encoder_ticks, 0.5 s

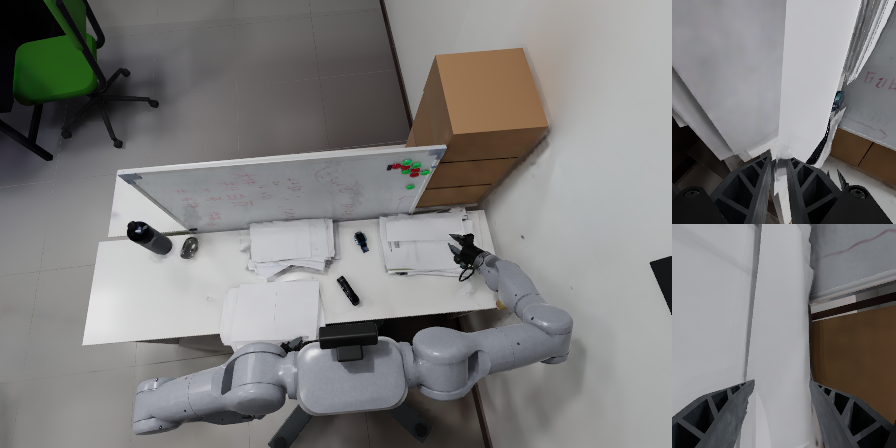R joints -59 -11 5 -72 -5 -29 -16, 398 -430 81, 72 38 -58, 63 -3 77, 37. L joints 115 -21 -16 -106 -140 -17 -47, 90 146 53, 67 -57 -47, 55 -5 84, 9. Camera 39 19 1357, 34 -2 -94, -8 -100 -1
1379,1922,2103,1228,1995,1718,1864,37,3360,1814,1871,847,460,1849,1510,9

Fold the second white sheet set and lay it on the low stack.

1334,2021,2074,913,1939,1912,1762,40,3367,1901,1863,724,440,1814,1528,0
